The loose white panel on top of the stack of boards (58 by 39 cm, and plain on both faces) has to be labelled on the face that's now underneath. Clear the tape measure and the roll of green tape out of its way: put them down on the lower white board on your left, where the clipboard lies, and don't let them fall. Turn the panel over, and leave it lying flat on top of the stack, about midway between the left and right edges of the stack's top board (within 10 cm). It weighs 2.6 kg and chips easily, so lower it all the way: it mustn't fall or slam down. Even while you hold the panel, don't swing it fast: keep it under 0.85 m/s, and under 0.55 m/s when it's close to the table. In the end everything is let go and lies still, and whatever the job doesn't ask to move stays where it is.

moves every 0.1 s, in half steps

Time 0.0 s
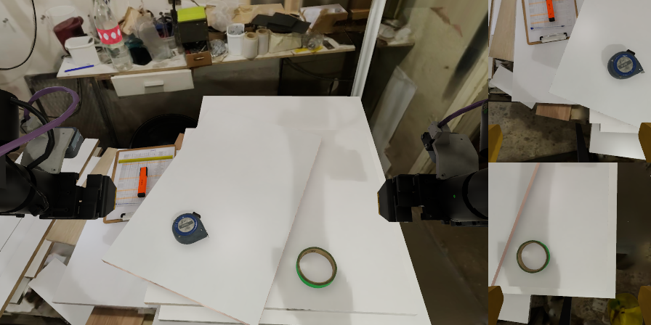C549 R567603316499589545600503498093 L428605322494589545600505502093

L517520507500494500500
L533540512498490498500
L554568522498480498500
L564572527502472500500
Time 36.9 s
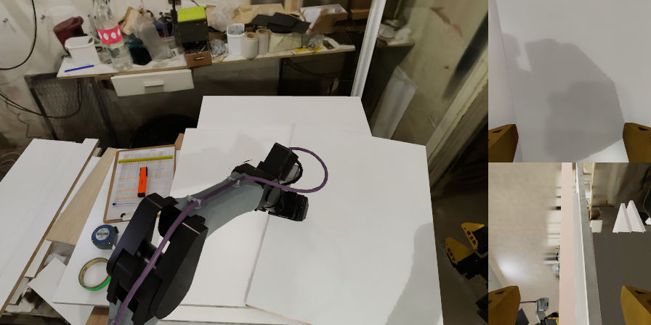C549 R624672342457500590500600500068 L523672360533589531590480460071

L465446521501502490500
L467406516504500494500
L482380503
L496358498506504496500
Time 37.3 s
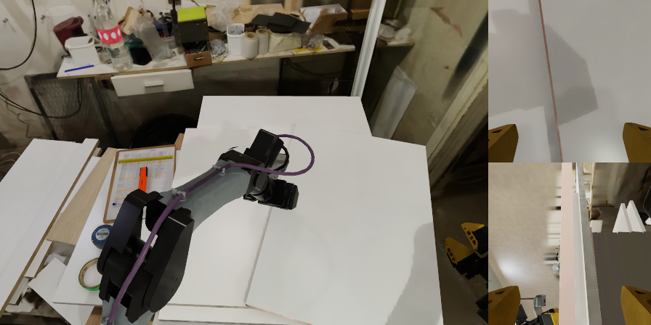C549 R624672342457500590500600500068 L518665365535589531590478462071

L499388492506504496500
L497432486
L491474481
L493488482
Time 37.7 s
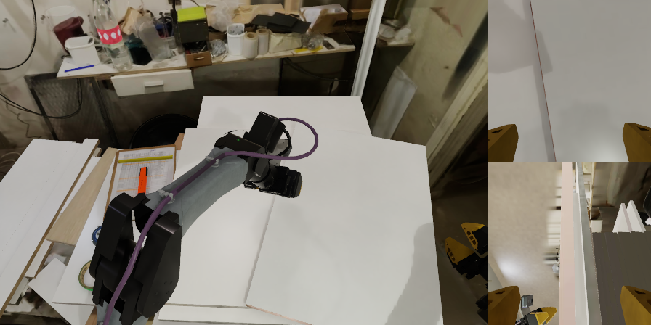C549 R624672342457500590500600500068 L518655365536588531589477461071

L495484488
L497482492
L498482494
L500482494
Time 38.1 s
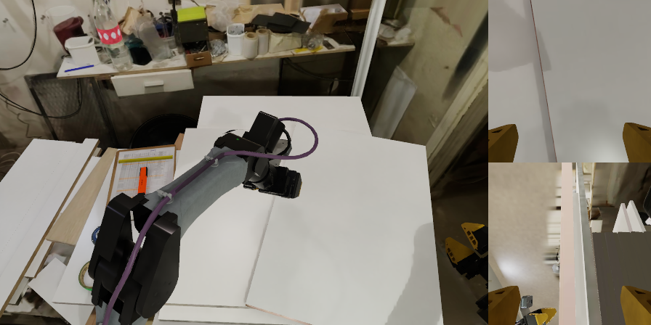C549 R624672342457500590500600500068 L518654364536588531589477460071

L500486496
L500496496
L500508496
L500512496
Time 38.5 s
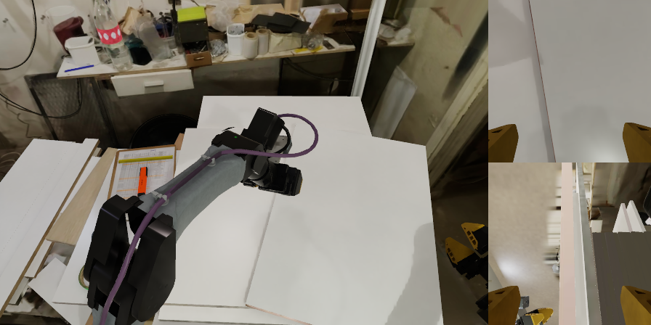C549 R624672342457500590500600500068 L518652364537587532589477460071

L500512498
L500508498
L500508500
L500508500
L500506500
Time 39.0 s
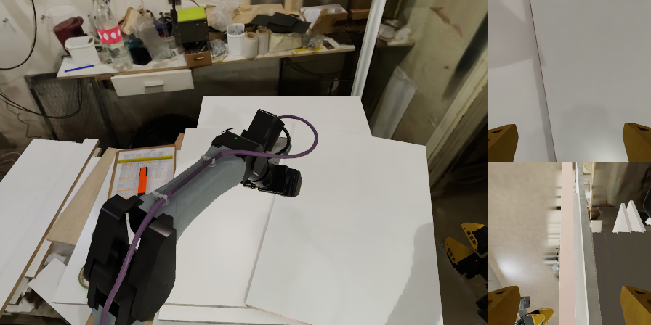C549 R624672342457500590500600500068 L518652363537587532589477460071

L502504500
L502504500
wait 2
R475498490500502500495 L483490481506494504500
R452498479498502500495 L463478461513490509500
R426498475498500498495 L437454434525482514500
R420480480501502492500 L427416435541476513500
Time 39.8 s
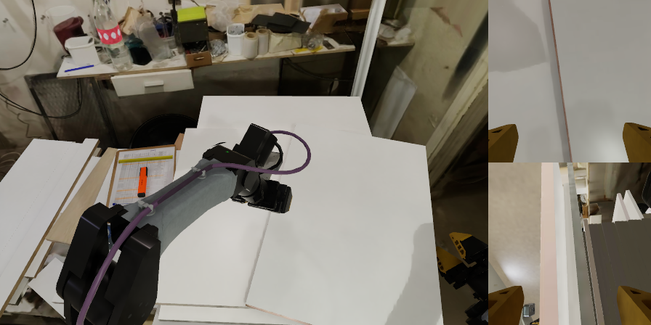C549 R616677337457501590492600495062 L509655353530590532591483462071

R434460499505502484500 L427398433551474514500
R443458514509502479500 L425398439553470514500
R457462519509502479500 L426418453547468515500
R465468517509504483500 L429436463539468513500
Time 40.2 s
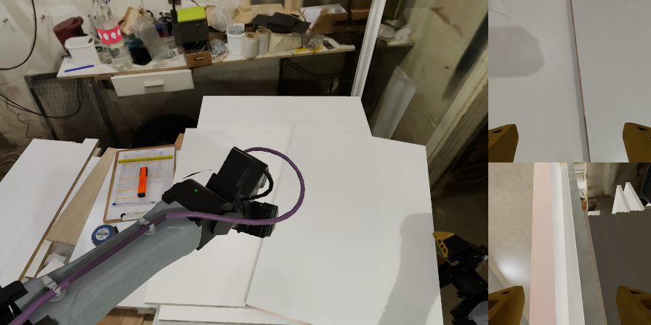C549 R606676338456503590494600494062 L498641338520583551594498466071

R479468512507504485500 L451458490529472510500
R491464509509504485500 L473474508520478505500
R498464506509502485500 L487484517514482501500
R498464504509502485500 L491490517510486499500
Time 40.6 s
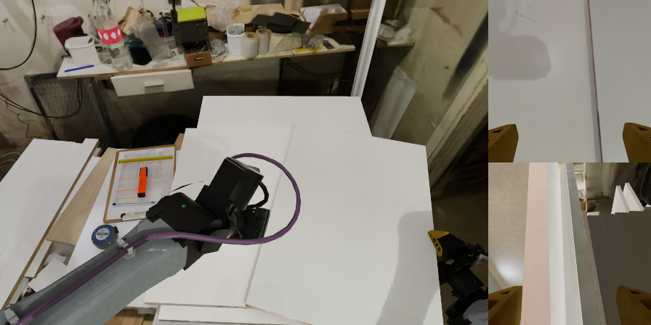C549 R605676339457503590495600494062 L494638336514580558596503471071

R498464502509502487500 L495488514510488499500
R498464502509502487500 L497488514510488499500
R498468504507500487500 L499488512508490497500
R496480502503500492500 L499492510506494498500
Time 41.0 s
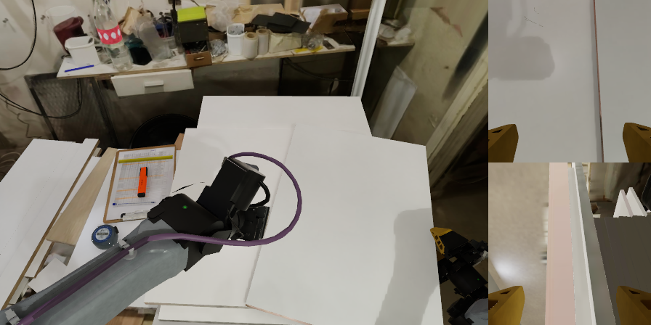C549 R605672339458502591500600498062 L494637338512579561597504475071

R496494502 L498496506
R498506498
R498512498496500506500
R500510498496500506500
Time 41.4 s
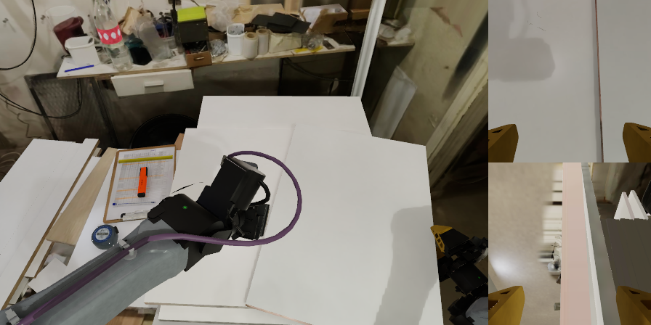C549 R605671340458502591503600499062 L494637339512578562597504477071

R500510498496500506500
R500510498496500506500
R500510498496500506500
R500510498496500506500
R500508498
R500508500
R496508500
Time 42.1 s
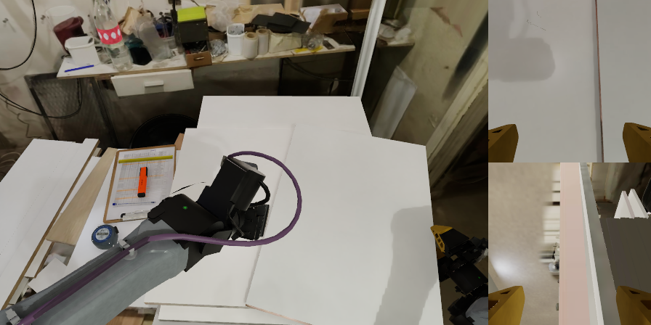C549 R605671340458502591502600498062 L494637338512578562597504477071

R492508501
R492508501
R492506501
R494506502
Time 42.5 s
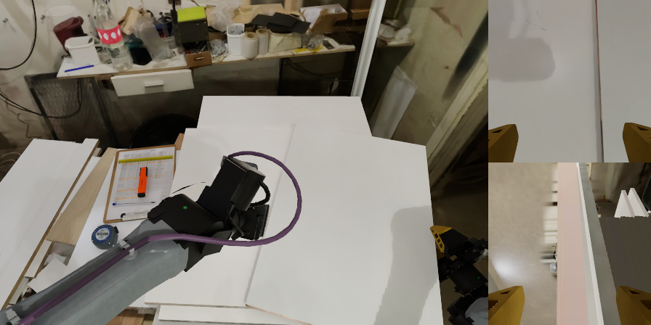C549 R604671339458502591500600498062 L494637338512578562597504477071

R494506502
R494504502500500498460
R494504502500500498460
R496504500500500498460
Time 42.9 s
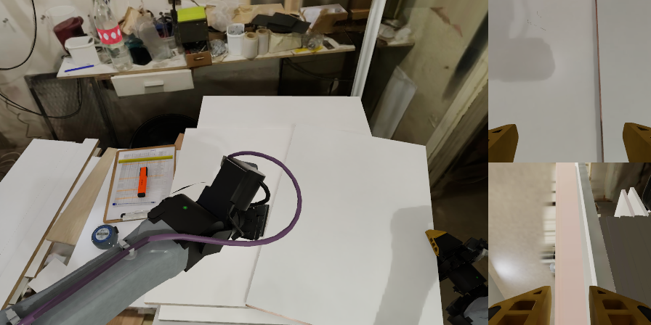C549 R604671340458503591500600497020 L494637338512578562597504477071

R498504500502500498478
R500502500502500500483
R500500500500500500483
R500502500498498504483
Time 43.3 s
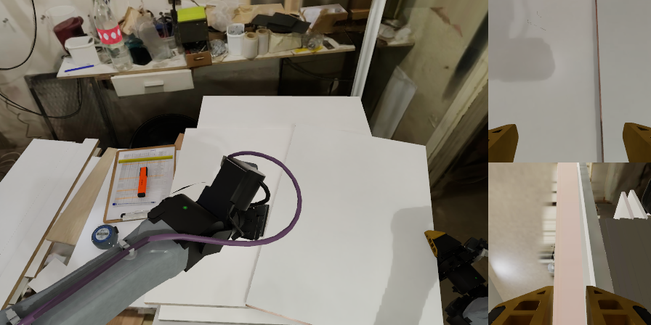C549 R604671340459502591502600499018 L494637338512578562597504477071

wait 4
R498476500498500496490
R498450500499500490490
R494420500497500482490
R490394501496500476490
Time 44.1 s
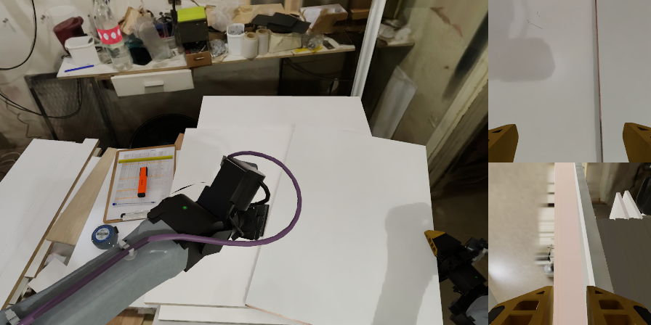C549 R604670339460507591505600495019 L494637338512578562597504477071

R490378503498498474490
R486368505500496472490
R484366505500496472490
R482364505498496470490
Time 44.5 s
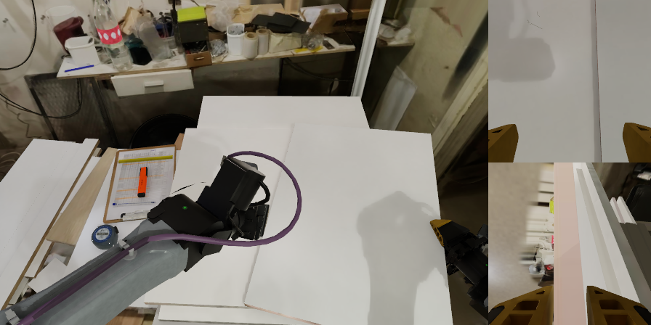C549 R602658340461516591518598491019 L494637338512578562597504477071

R476350506498496466490 L495474484506500496500
R473336508495496462490 L488450467514498493500
R460326507495496460490 L480414445525498486505
R468360502498498470490 L487430457521498488505
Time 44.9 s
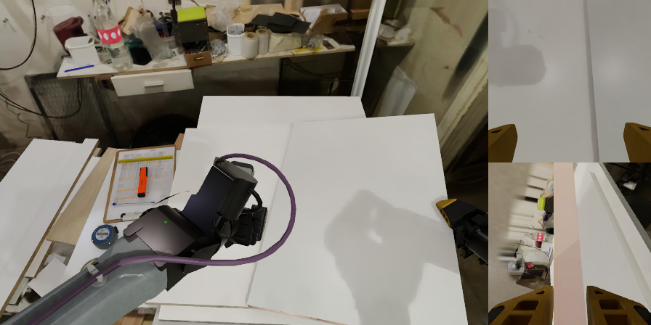C549 R600642342464527589535593486019 L493628333518571568597500474073

R462360501498498470490 L479424453523494488500
R454354501496498466490 L472422450523490488505
R442330506495498458490 L467410436527488486505
R448356500498500466490 L471428454521488490506
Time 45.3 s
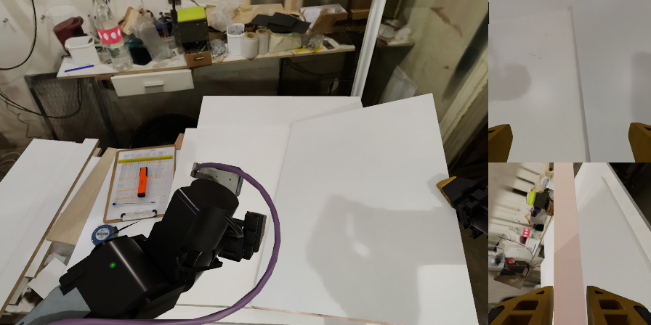C549 R595627344467537587550585483019 L491612323526559577596494472080

R438364497496502468490 L467426456523486488500
R432364497496502466490 L465428454523484490500
R416350504495504458490 L465408438529486488505
R432374497498504466490 L467426458521486490505
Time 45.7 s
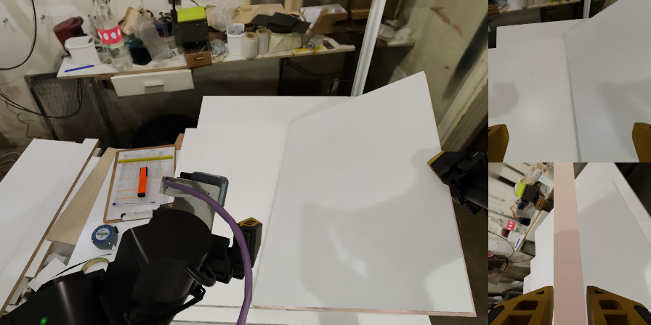C549 R586614348472546584563575480019 L489599313530545584595491471085

R427382493498506468490 L461416463523482488500
R423384496497506464490 L475406458527482490500
R408366505499506456490 L488386439533484488500
R406370505501508456490 L506392441534484494506
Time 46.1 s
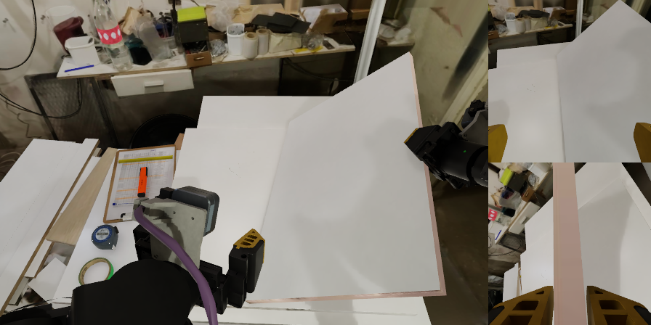C549 R573603350479557580575562475019 L490586303535532588594490467088

R418388502503508460490 L513414461530478500506
R436402503506508466490 L522440474525474508500
R444410508508508465490 L543466483519476517500
R443414510507506463490 L557480486518478521500
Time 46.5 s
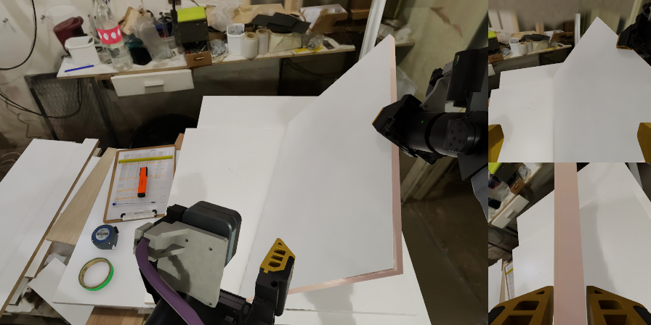C549 R559594353488563576583549473019 L497577296532522592595496468092

R443418510507506463490 L557484488516480521500
R441422512507504463490 L557486488514484521500
R445430512508504465490 L553486488511486519500
R453436509508504467490 L547486491511486517500
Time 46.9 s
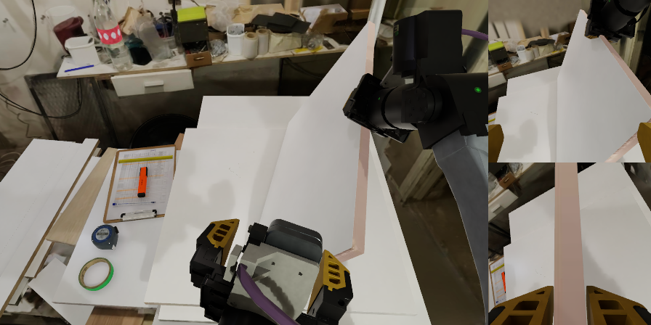C549 R547588356497567574589535471018 L508577294527521594595509471092

R462442507510502471490 L539490491509488515500
R474448504510502475490 L536494493509488515500
R482452501511502479490 L530494494509490513500
R488456501511502481490 L526494494509490511500
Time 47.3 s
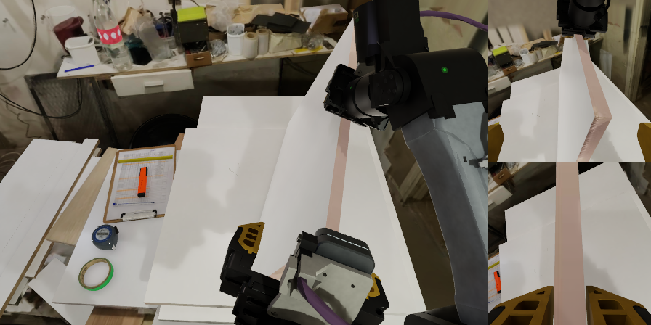C549 R540586358502569573592528471018 L514577293524521595595515473092

R492458499511502481490 L522496494509492509500
R496458498511502483490 L520496495507492510500
R496458498511502483490 L518494497507492510500
R498460498511502483490 L520494497507492510500
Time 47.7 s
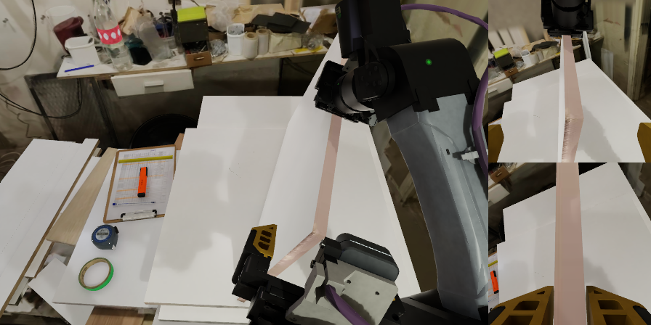C549 R537585359505569572593524471018 L517577292523521595594519473092

R498460498511502483490 L520498497509492509500
R504462496511502485490 L516498497507492508500
R508462495513502487490 L510496497506492506500
R512464493513502489490 L506494498506492504500
